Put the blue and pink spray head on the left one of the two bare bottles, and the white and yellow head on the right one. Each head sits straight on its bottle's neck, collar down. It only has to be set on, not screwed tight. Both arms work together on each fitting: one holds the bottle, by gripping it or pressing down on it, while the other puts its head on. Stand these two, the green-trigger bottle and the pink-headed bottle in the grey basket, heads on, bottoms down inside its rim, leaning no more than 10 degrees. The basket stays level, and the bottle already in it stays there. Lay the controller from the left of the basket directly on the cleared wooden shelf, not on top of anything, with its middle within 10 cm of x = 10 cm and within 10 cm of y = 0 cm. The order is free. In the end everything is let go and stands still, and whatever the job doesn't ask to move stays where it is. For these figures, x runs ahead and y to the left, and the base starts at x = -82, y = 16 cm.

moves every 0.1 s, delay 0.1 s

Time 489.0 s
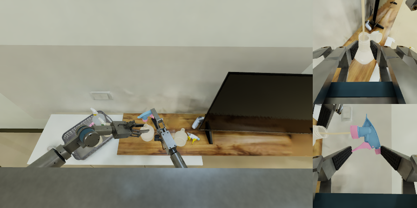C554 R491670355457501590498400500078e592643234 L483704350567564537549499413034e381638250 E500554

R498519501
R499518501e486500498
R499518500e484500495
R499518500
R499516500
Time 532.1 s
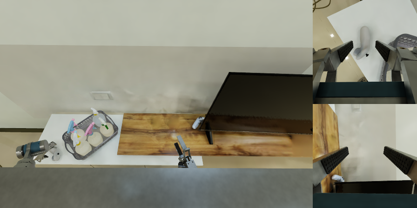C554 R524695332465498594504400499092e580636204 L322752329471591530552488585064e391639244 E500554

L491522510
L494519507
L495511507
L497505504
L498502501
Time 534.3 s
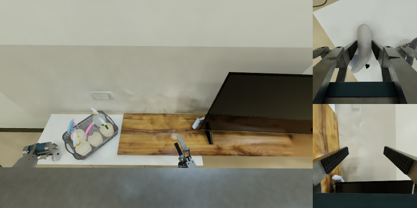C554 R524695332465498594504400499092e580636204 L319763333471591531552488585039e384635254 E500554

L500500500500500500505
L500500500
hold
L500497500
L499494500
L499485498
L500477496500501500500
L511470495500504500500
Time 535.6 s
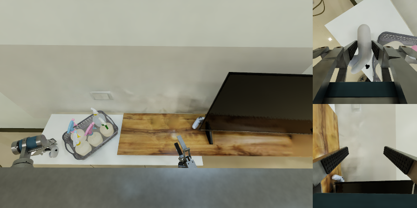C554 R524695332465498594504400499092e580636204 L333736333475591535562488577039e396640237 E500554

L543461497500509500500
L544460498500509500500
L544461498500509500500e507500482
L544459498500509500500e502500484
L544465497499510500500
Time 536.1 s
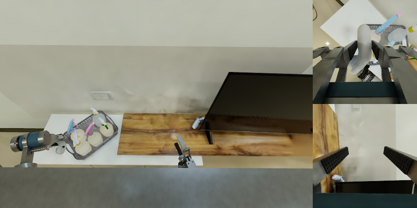C554 R524695332465498594504400499093e580636204 L355716333481590538573487567039e405641228 E500554

L545467500500510500500
L549480504500512499500
L552493506500514500500e491501492
L554505509500516500500e484501491
L554514509500518500500
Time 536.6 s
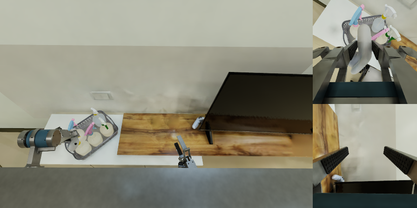C554 R524695332465498594504400499093e580636204 L384703334491591541588487546039e407641224 E500554

L556516511500518500500
L558517511500518500500
L557517511500518500500e487502509
L556517511500517500500e485502514
L555518512500516500500
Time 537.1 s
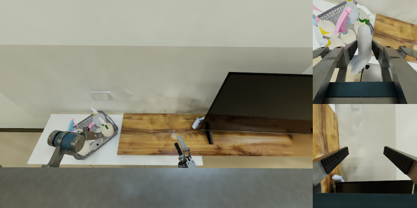C554 R524695332465498594504400499093e580636204 L414713339505591541598488514039e404642226 E500554

L555519512501514500500
L555521511501513500500
L554521512500512500500e501501525
L555521512500512500500e501500530
L554521513501512500500
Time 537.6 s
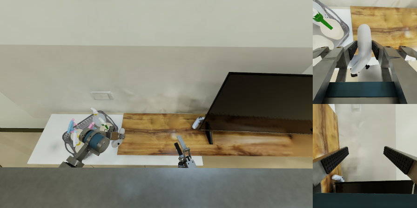C554 R524695332465498594504400499093e580636204 L444724345516591539599488489039e405642237 E500554

L554521512500512499500
L555521511500512500500
L549523511500510500500e509493536
L542525509500509500500e506491537
L527524508501506500500
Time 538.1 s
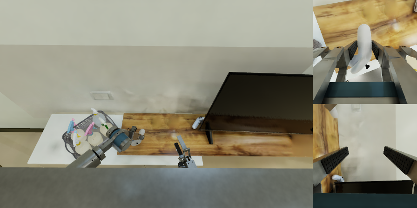C554 R524695332465498594504400499093e580636204 L473737350524591534594487468039e412639253 E500554

L516524504501504500500
L509517503
L502511501e495497513
L501505501e492498510
L498501502
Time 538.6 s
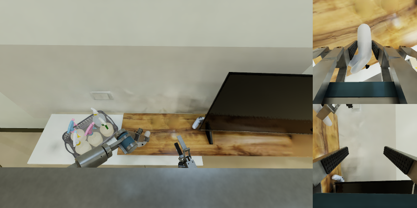C554 R524695332465498594504400499093e580636204 L479746352526591534592487464039e414637262 E500554

hold
hold
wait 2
L501505500
L501510501
L501517501
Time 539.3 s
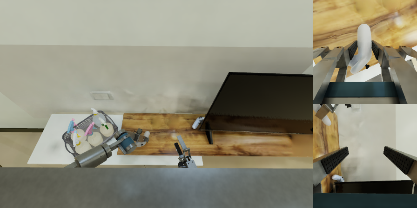C554 R524695332465498594504400499093e580636204 L479749352525591533592488463039e413636263 E500554

L502522501
L502519500e505493516
L502514501e503493515
L500509502
L500505501
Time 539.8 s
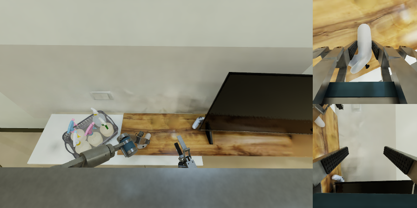C554 R524695332465498594504400499093e580636204 L480758352525591533592488463039e416633269 E500554

L501501501
hold
hold
hold
L501500500500500501527
L500500500500500501527
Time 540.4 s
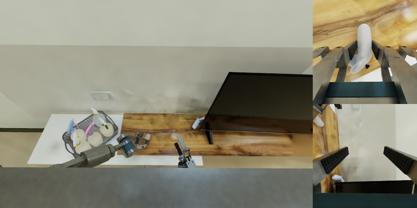C554 R524695332465498594504400499093e580636204 L480758352525591534592488463042e417633270 E500554

L500500500500500500519
hold
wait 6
L500500500
L498494498
L497489496
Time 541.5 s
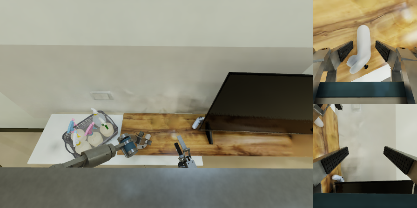C554 R524695332465498594504400499093e580636204 L480757353525591534592488463064e416633269 E500554

L494482491
L492474489e468510486
L489468485e464508485
L487464483
L488468484
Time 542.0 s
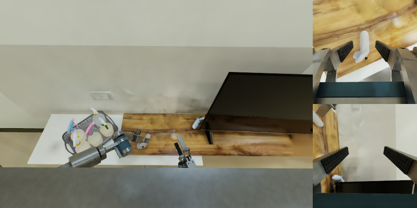C554 R524695332465498594504400499093e580636204 L476742349525590535592488463064e404637262 E500554

L489470486
L493480490
L497486495
L498494497
Le501502495
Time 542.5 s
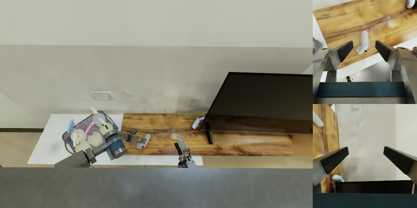C554 R524695332465498594504400499093e580636204 L473730344525590535592488464064e396639257 E500554

hold
hold
hold
hold
hold
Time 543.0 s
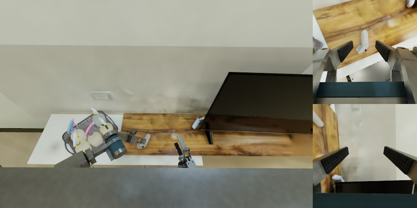C554 R524695332465498594504400499093e580636204 L472730343525591534592488463064e396639256 E500554

hold
hold
hold
hold
hold
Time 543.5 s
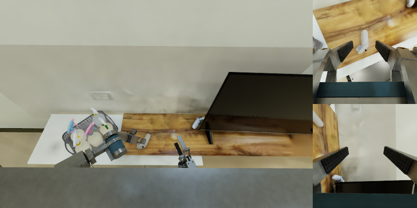C554 R524695332465498594504400499093e580636204 L472730343525591534592488463064e396639256 E500554

hold
hold
hold
hold
hold
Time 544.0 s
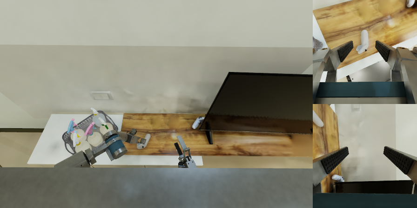C554 R524695332465498594504400499093e580636204 L472730343525591534592488463064e396639256 E500554

done
